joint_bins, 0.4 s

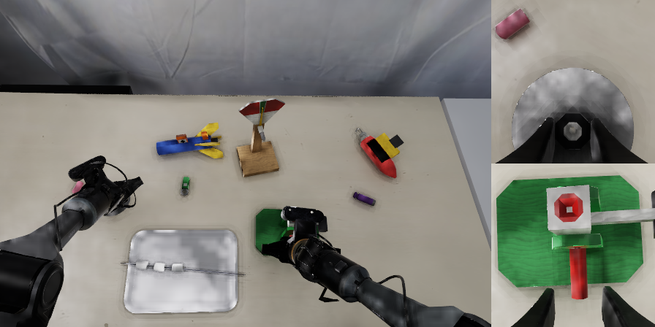R joints 41 86 -37 -22 34 61, 239 -158 87, 37 -2 -93, -7 -100 -1, 33. L joints -11 105 -55 30 31 -68, 373 283 59, 36 21 -91, 53 -85 1, 24. Camera -4 -3 926, 48 -5 -88, -2 -100 4

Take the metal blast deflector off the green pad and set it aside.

128 128 128 128 128 128 85 131 135 131 135 120 120 0
